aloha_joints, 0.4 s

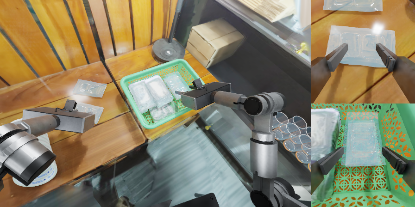R joints 130 -101 -85 -85 -2 81 -14, 587 -211 49, 68 14 -72, 21 -98 0, 68. L joints -124 -77 140 -99 -17 82 -33, 574 213 23, 52 -20 -83, -36 -93 0, 50. Camera 286 68 559, 44 -23 -87, -26 -96 12
[-2.156, -1.350, 2.452, -1.733, -0.292, 1.426, -0.569, 0.54, 2.262, -1.758, -1.487, -1.492, -0.033, 1.419, -0.248, 0.73]

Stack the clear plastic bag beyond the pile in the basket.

[-2.121, -1.307, 2.460, -1.821, -0.314, 1.434, -0.541, 0.54, 2.240, -1.756, -1.492, -1.473, -0.034, 1.378, -0.241, 0.87]
